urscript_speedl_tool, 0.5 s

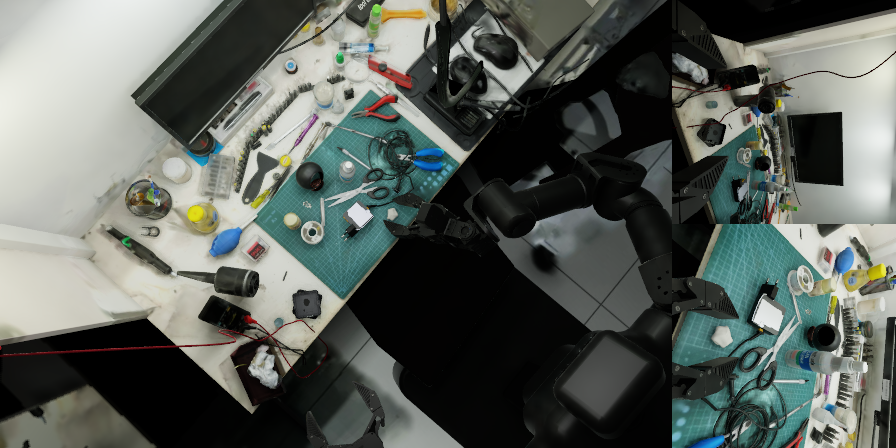R 149 1400 176, -64 71 27, 40 1 92, 54. L -16 1223 -228, -53 27 80, 84 3 55, 108. Camera 1434, 0 99 10, 100 0 0

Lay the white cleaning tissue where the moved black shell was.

speedl(in_tool([-0.004, -0.001, 0.007, 0.00, 0.00, 0.00]), a=5) # right
rq_move(125) # right
speedl(in_tool([0.000, 0.000, 0.000, 0.00, 0.00, 0.00]), a=5) # left
rq_move(0) # left
